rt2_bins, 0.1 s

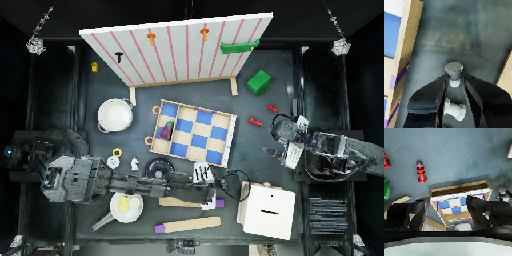R 55 -265 132, 15 54 -83, -92 37 8, 59. L -89 -53 20, 3 -11 -99, -98 -18 -1, 11. Camera 15 -2 855, 11 -1 -99, 0 -100 1

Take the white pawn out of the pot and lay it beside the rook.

0 128 128 128 128 128 128 0 128 128 128 128 128 128 255
